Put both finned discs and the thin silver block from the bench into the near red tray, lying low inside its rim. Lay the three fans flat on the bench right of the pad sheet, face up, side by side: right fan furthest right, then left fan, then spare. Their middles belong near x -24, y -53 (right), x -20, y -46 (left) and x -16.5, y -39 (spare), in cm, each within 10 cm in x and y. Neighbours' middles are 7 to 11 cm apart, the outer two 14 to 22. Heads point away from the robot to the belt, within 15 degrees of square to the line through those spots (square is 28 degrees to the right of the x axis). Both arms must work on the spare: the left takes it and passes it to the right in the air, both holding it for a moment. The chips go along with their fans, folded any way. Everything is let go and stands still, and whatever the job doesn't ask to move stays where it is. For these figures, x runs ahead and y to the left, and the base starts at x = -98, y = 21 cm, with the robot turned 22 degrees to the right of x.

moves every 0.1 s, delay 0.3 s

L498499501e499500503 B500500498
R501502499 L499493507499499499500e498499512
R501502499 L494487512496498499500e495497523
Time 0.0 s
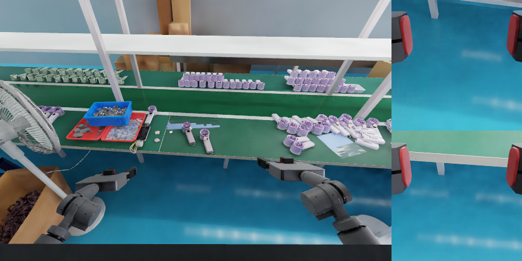C543 R604687395502566575600500498106e612633245 L393710394498568573600501502106e390635245 E500543

L491481515494497499500e492494534
L490475515494497499500e489491539
L490471512493498499500e487488542
L491468508491499499500e487484545
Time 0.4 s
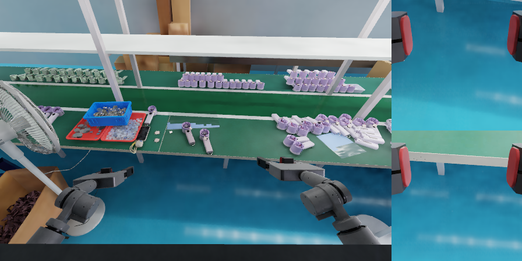C543 R604687395502566575600500498106e611633245 L387706396495573569600502506106e387633252 E500543

L493465504491499499500e487481545
L495463500491500499500e488479542
L497465496492501499500e489479537
L499468494493501500500e491480530
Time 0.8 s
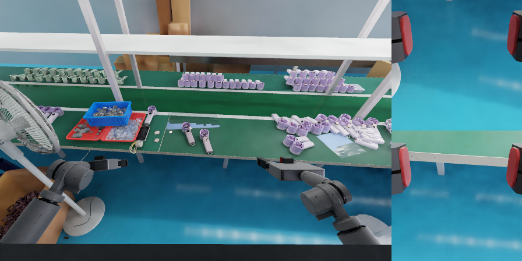C543 R604687395502566575600500498106e611633245 L382697398493580560600502509106e383629266 E500543

L500475493494501500500e493484523
L502483497497502500500e496490514
L505492501e499496505
L506497502
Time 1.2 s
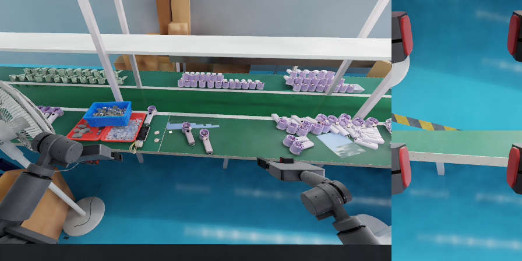C543 R604687395502566575600500498106e611633245 L378683395492587549600504509106e378621279 E500543

L506498502
L506498503
L506498503
L506498503
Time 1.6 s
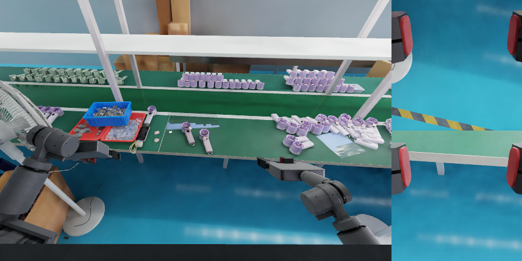C543 R604687395502566575600500498106e611633245 L378681394493587548600504508106e377619282 E500543

L504498502
L502499501
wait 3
R493500500e499500501
R475500500499497501500e497500503
R452499498499494501500e494499507
R429499495499492502500e491499509
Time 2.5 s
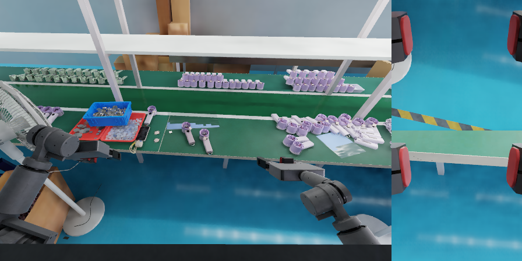C543 R604687395502566575600500498106e611633246 L378681395493587549600504508106e377619282 E500543

R412498490498490502500e488498512
R401496484498489502500e485498515
R395494477499488501500e483497515
R394492470499488501500e481496515
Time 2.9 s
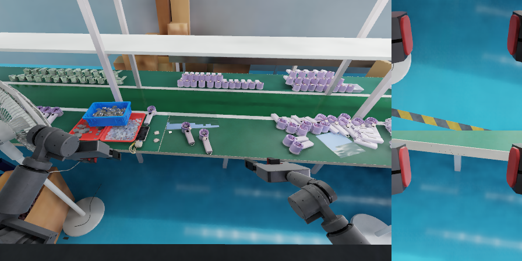C543 R576688392492568573600502509106e608632249 L378681395493587549600504508106e377619282 E500543

R398491463499488500500e480496516
R404490459500488499500e480495514
R414491456501489499500e481495512
R426491457502490499500e483495510
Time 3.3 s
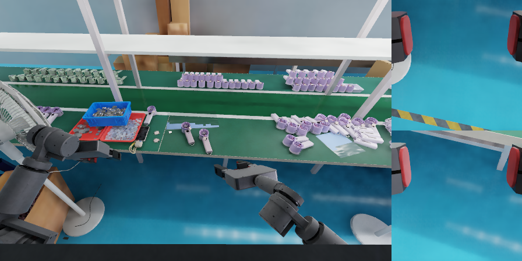C543 R532685381478569569596504526106e601631255 L378681395493587549600504508106e377619282 E500543

R439492460502491499500e484496508
R453494466502493499500e486496506
R467495474502495499500e490497505
R481497484501497499500e494498503
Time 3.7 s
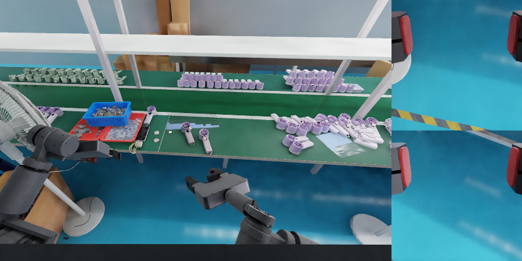C543 R503682365470568567592502539106e594629259 L378681395493587549600504508106e377619282 E500543

R493499494e497499501
hold
hold
hold
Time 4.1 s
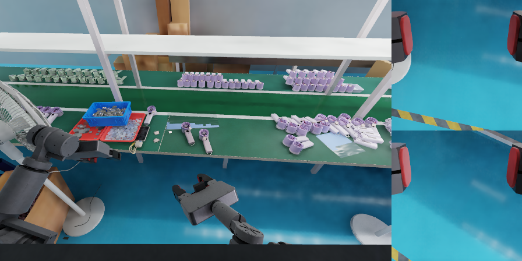C543 R491680356467567566589500545106e590628261 L378681395493587549600504508106e377619282 E500543

hold
B505501498
B509502496
B514503495
B518504494
B520505493
B520505493
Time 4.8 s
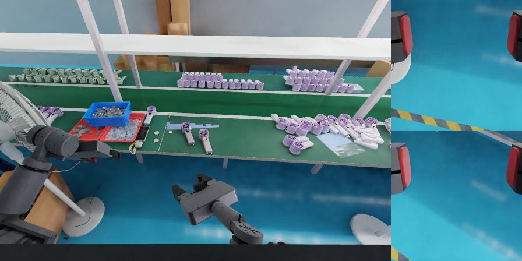C543 R491680357467567566589500545106e590628262 L379681396493587549600504507106e377619283 E500543

B520505492
B520505492
B520505492
B520505492
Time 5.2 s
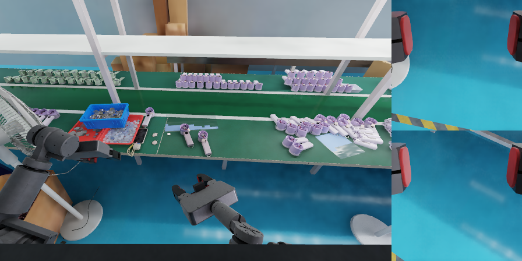C543 R494685355467567566589500545106e594634260 L382686394493587549600504508106e380624281 E500543

B520505492
B520505492
B520505492
B520506492
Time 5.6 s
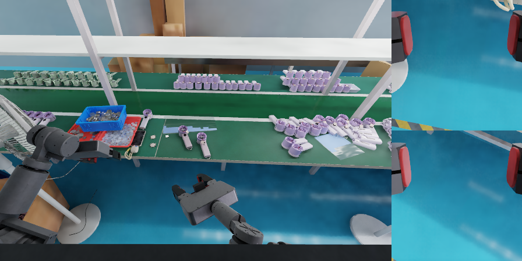C542 R492681357466567566589500546106e592629264 L379682395492587549600504508106e379620283 E500543

B520506492
B520506492
B520505492
B520505492
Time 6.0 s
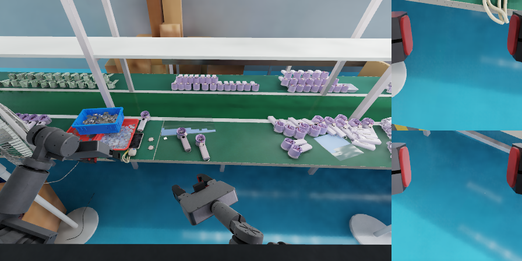C543 R492683354467567567590500544106e591631258 L380684393493587549600504507106e378622281 E500543

B520505492
B520505492
B519505492
B519505493
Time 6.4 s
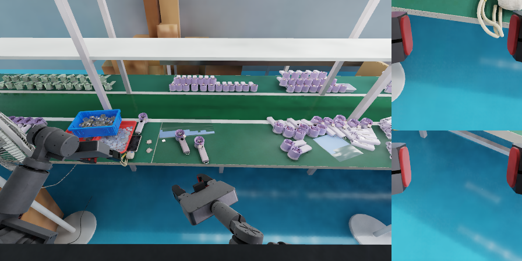C543 R496683353466567566589500546106e596631260 L383684391492587548600504509106e383622278 E500543

B519505492
B520505492
B520506492
B520506492
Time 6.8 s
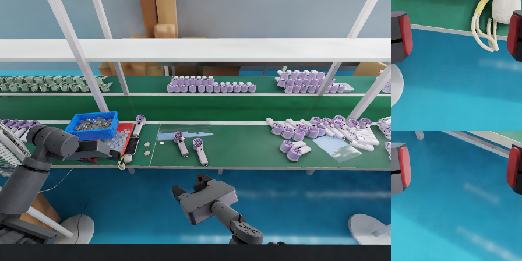C543 R493682350466567566589500545106e593630256 L380683388493587549600504508106e380621275 E500543

B520506492
B520505492
B520505492
B520505492
